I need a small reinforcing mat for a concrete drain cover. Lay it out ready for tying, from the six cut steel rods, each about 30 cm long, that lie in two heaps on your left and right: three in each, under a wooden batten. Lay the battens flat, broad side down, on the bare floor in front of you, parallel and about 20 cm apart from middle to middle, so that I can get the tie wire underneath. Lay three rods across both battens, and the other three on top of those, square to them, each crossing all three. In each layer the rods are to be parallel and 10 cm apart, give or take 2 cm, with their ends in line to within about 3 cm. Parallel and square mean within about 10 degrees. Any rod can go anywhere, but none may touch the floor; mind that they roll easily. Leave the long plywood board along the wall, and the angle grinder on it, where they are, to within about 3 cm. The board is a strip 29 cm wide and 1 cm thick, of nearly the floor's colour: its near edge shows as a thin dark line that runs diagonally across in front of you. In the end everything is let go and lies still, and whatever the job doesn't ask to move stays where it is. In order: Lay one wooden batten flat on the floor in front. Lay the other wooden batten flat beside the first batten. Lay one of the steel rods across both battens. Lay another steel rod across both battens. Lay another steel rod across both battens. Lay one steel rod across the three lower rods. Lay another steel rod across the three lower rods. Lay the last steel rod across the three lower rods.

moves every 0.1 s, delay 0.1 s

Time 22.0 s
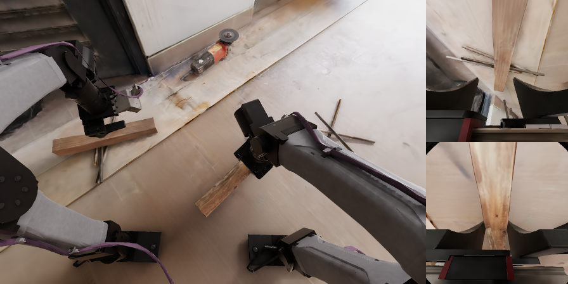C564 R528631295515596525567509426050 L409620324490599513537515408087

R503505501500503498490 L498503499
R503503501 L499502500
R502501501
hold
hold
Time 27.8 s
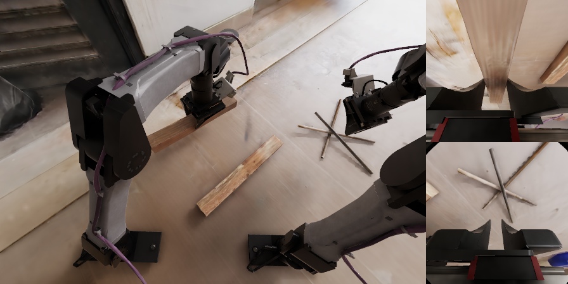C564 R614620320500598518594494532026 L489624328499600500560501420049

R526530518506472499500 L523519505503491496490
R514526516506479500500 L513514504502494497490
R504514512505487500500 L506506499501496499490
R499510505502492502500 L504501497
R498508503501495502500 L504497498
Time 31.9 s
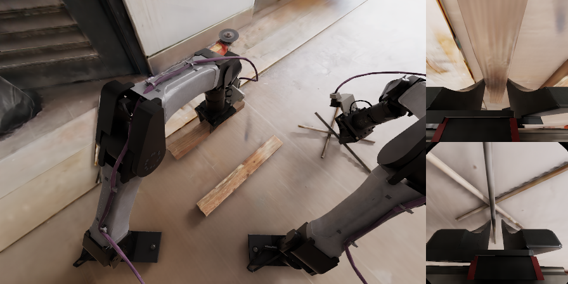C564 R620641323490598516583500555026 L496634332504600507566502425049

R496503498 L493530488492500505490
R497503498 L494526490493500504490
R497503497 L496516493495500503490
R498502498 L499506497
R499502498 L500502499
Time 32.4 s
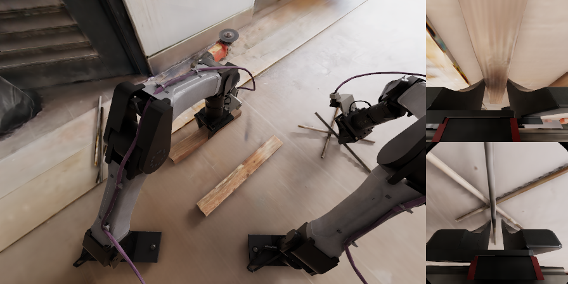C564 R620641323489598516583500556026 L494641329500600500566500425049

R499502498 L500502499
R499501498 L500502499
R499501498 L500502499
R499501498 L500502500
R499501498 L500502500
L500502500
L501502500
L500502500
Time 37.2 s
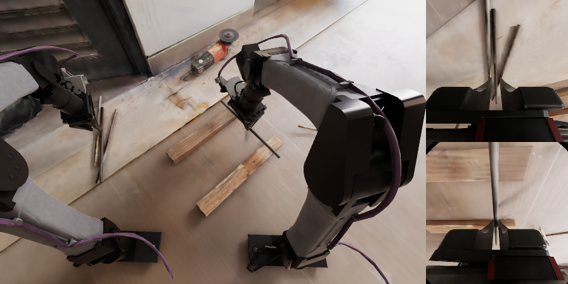C564 R529627327491599509576501565010 L398629327491597524596501528019

R499498503 L499502499
R499498503
R499497503
R499497503
R499497503
R499498502
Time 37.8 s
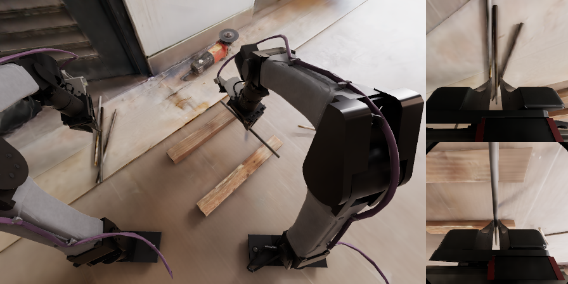C564 R529627328491599509576500566010 L398629326492597524596501528019

R499498502
hold
hold
hold
hold
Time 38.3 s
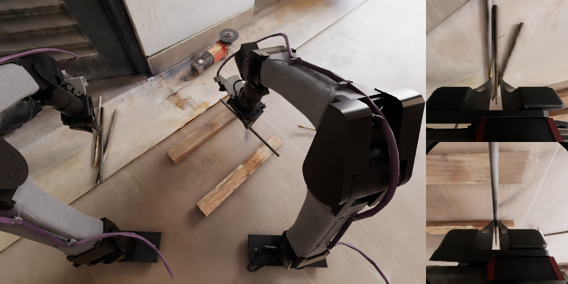C564 R529627328491599510575500566010 L398629326492597524596501528019

hold
R500506498 L499505501499500499500
R501511498498500499491 L498509503497500499500
R502517496497500499491 L498514503496500498500
R503524492495500499491 L498513504496500498500
R503523491496500499491 L498509504498500499500
R504522488495500498491 L498506505498500499500
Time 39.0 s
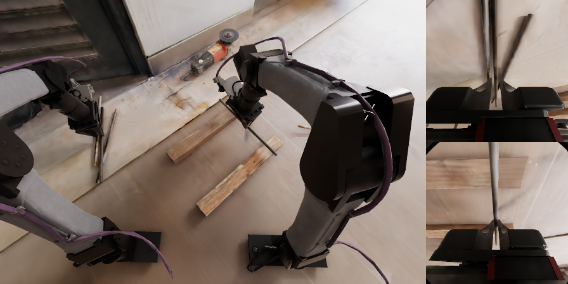C564 R528631330491599511575500566010 L399637325495599516596500528019

R504519488495500498491 L498504505
R504517489495500499491 L497504505499500499500
R504516489495500499491 L497502505
R504516489496500499491 L497501506500500500500
R504514489496500499491 L498498506
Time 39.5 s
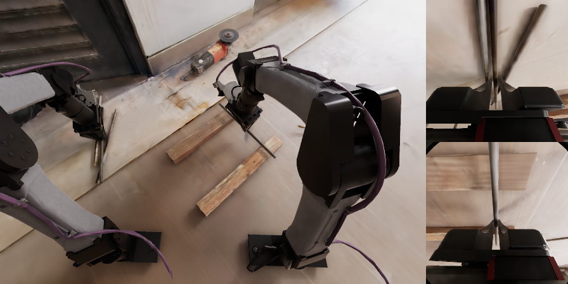C564 R528634330492599509575500566010 L399641324497599512596499529019

R504511489496500499491 L498498507
R504509490496500499491 L497498506
R504509490496500499491 L497498506
R504509490496500499491 L497498506
R503507492497500499491 L498498506
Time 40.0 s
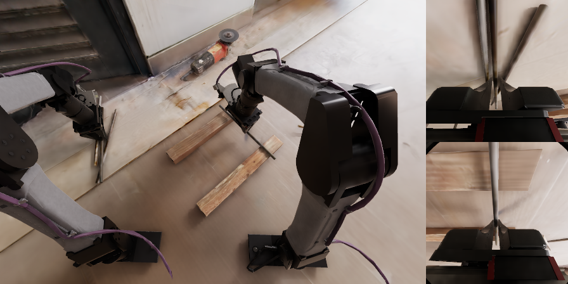C564 R529636328492599507575501566010 L399641324497599512596499529019

R502504495 L498498506
R502503496 L498498505
R501503497 L499498503
R501503497 L499498502
R501502497 L500498502
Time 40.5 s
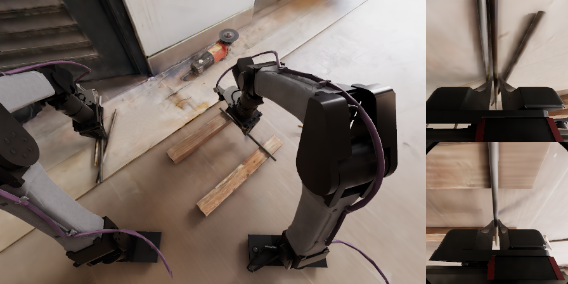C564 R529637327493600507575501566010 L398641325497599512596499529019

R501502497 L500498502
R501502497 L499498502
R501502498 L499498501
R501502497
R501502498
R501502498
R501502497
R501502498
R501502498
R501502498499500500523 L500499500500500500482
R501502498499500500523 L500499500500500500482
R500501499499500500518 L500499500500500500492
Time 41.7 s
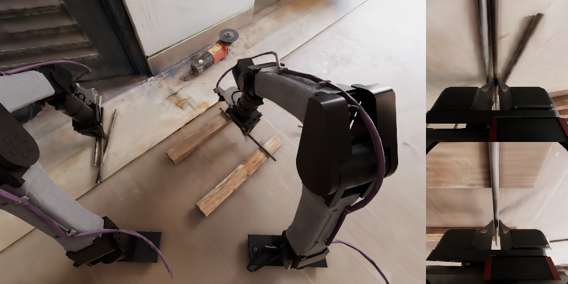C564 R529638326493600505575502566031 L398641325497599513596500529009

R499497504 L500499500500500500492
R499496504 L500499500500500500492
R499496505
R498490506504500501500 L499493501502500501492
R498484508506500501500 L499487503504500502492
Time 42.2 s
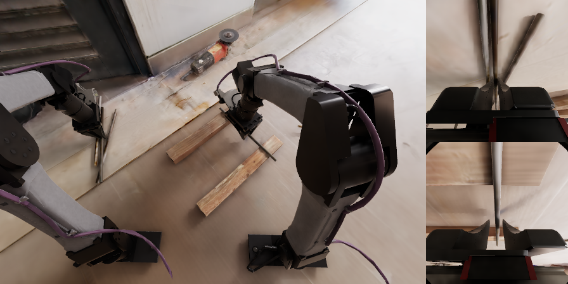C564 R530638325493600504575502566032 L398640325497599513596500529009

R497473510509500502500 L498474506507500503492
R497461513513501503500 L496461508510500505492
R506442516513497503500 L504439510509497505492
R516430518511494501500 L512423509507495503492
R539437519509489499500 L534430503506492502492
R562450519509486497500 L556444497505491502492
R578467513507483495500 L574465485503489500492
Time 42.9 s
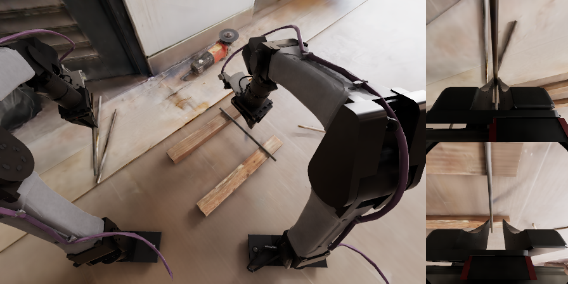C564 R539620330493599510572498569032 L407619327494598517594500533009

R581477510506479494500 L579481477501487499492
R581481508505477494500 L579493468499485498492
R581482507505476494500 L578499464498484498492
R582483508505476494500 L577500464498483498492
R582486508504475494500 L576499464499482498492
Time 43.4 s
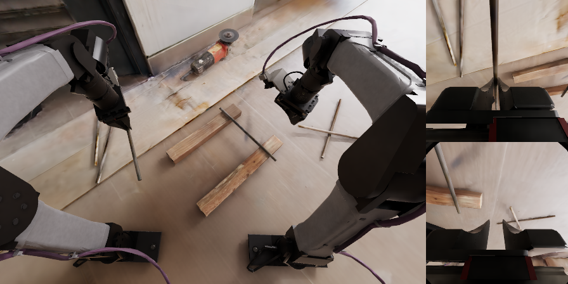C564 R574617330497599510558493581032 L441614318496599516591497541009

R581493507502475495495 L575499466500481499492
R580500506500475495495 L574501465501481499492
R578510505499475496500 L573506466501481499492
R576515506500475497500 L571510466501481500492
R561526505500477498500 L560519470501481500492
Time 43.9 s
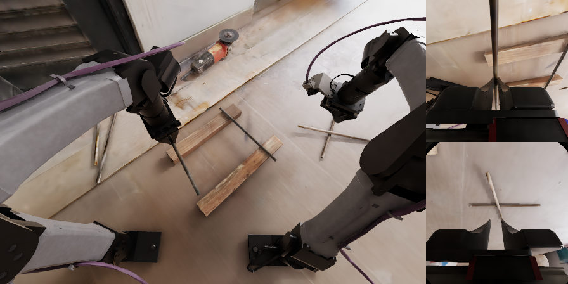C564 R608619331500600509538491592027 L476614306497598517585494552009

R547534505500479499500 L550529475501482501492
R526532506501483500500 L527537483499484503492
R513528506501487500500 L511539488498487504492
R503516503501492501500 L498527492499491504492
R499511498500495502500 L494516493499495504492
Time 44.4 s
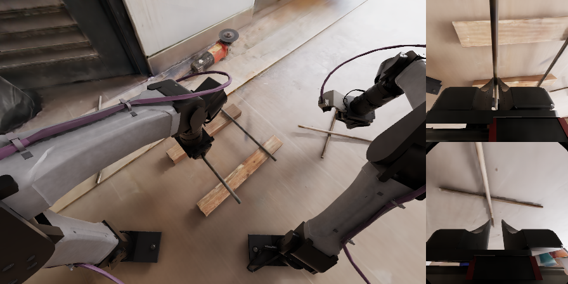C564 R620630332501600509522491597027 L491623301495598518576492565009

R498508497500497502500 L493510493499498504492
R499506497500498502500 L494509493499499503492
R499504498 L494509493499500503492
R499503498 L494509492499500504492
R500503498 L495506494499500503492
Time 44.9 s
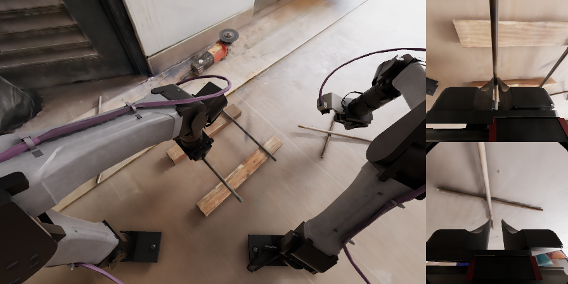C564 R620631332500600508520492598027 L490625300493598517575494566009

R500502498 L497503497
L498501498
L499501499
hold
hold
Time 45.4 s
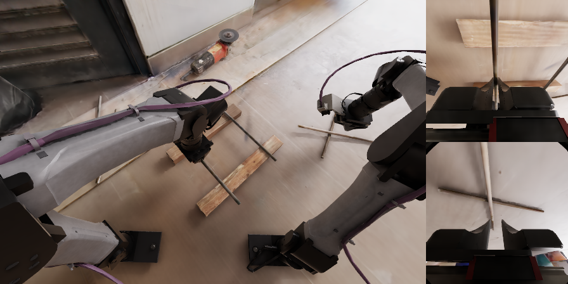C564 R620632332499600508520492598027 L489626299492598517575495566009

hold
R499507499498500501500 L499506499
R499515497497500502500 L499513498498500501492
R498522496495500503500 L499519498498501502492
R497527495494500503500 L499522499497501502492
R497524495495500503500 L498520498497500502492
R497520495496500503500 L498516498497500502492
